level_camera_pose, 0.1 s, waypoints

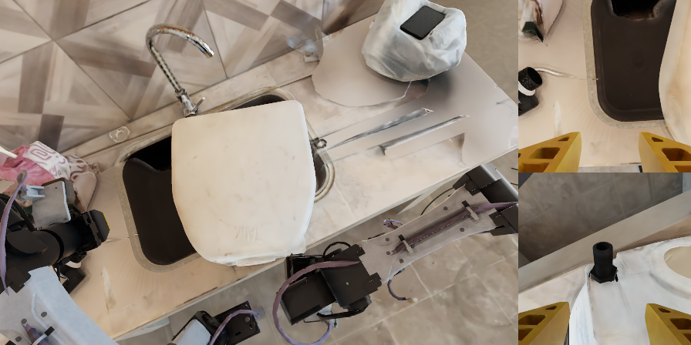R 14 723 52, -26 94 22, -96 -25 -7, 50. L -401 529 115, -20 89 42, 94 6 34, 36. Camera 845, -12 92 37, 99 13 0
R503681263474594522404475493050 L400632279480589542594506534036

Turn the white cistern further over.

R503687264475594524403476491050 L398632279482589542592501538036
